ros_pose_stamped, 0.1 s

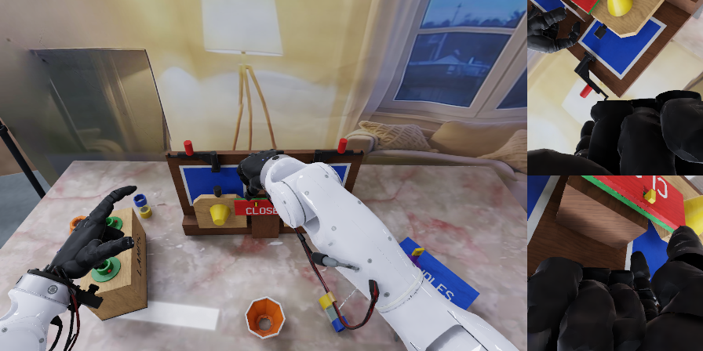R 543 43 229, -2 50 -87, -100 -5 0, 25, tips -15 -134 178, -13 -170 182, -18 -134 104, -4 -136 98, 14 -135 95. L 392 235 273, 35 -93 7, 94 35 -1, 94, tips -46 91 195, -37 213 188, 1 131 108, 14 131 99, 30 132 94. Camera 84 -9 723, 71 2 -70, 3 -100 0
right_pose: {position: {x: 0.5427, y: 0.0430, z: 0.2293}, orientation: {x: -0.701, y: 0.665, z: 0.185, w: 0.178}}
right_gripper: {position: 0.0252}
right_thumb: {thumb_x: -0.0154, thumb_y: -0.1337, thumb_z: 0.1784}
right_index: {index_x: -0.0129, index_y: -0.1702, index_z: 0.1820}
right_middle: {middle_x: -0.0179, middle_y: -0.1340, middle_z: 0.1041}
right_ring: {ring_x: -0.0040, ring_y: -0.1360, ring_z: 0.0979}
right_little: {little_x: 0.0136, little_y: -0.1346, little_z: 0.0951}
left_pose: {position: {x: 0.3916, y: 0.2353, z: 0.2730}, orientation: {x: 0.386, y: 0.563, z: -0.418, w: 0.600}}
left_gripper: {position: 0.0940}
left_thumb: {thumb_x: -0.0456, thumb_y: 0.0907, thumb_z: 0.1949}
left_index: {index_x: -0.0367, index_y: 0.2133, index_z: 0.1879}
left_middle: {middle_x: 0.0008, middle_y: 0.1306, middle_z: 0.1082}
left_ring: {ring_x: 0.0139, ring_y: 0.1309, ring_z: 0.0987}
left_little: {little_x: 0.0302, little_y: 0.1315, little_z: 0.0939}

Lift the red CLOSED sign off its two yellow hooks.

right_pose: {position: {x: 0.5426, y: 0.0469, z: 0.2210}, orientation: {x: -0.702, y: 0.663, z: 0.184, w: 0.180}}
right_gripper: {position: 0.0246}
